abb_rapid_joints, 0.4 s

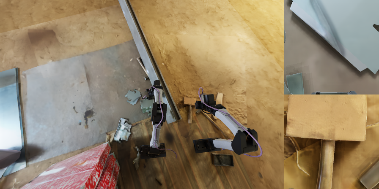R joints 5 90 51 -30 4 13, 331 -214 183, 35 -5 -94, -16 -99 0, 49. L joints -10 145 109 -55 -36 -109, 474 246 104, 9 58 -81, 98 10 18, 16. Camera 147 304 1204, 30 -3 -95, -10 -100 0
T_ROB_R: MoveAbsJ [4.5,90.4,50.7,-30.3,4.4,13.3], vmax, fine, tool0;
T_ROB_R: g_MoveTo 49.3;
T_ROB_L: MoveAbsJ [-9.9,144.6,108.6,-55.1,-36.0,-109.2], vmax, fine, tool0;
T_ROB_L: g_MoveTo 16.0;

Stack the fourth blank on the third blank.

T_ROB_R: MoveAbsJ [6.2,96.1,48.8,-21.9,6.5,17.1], vmax, fine, tool0;
T_ROB_R: g_MoveTo 48.8;
T_ROB_L: MoveAbsJ [-10.8,147.6,108.1,-59.2,-37.0,-118.7], vmax, fine, tool0;
T_ROB_L: g_MoveTo 0.0;
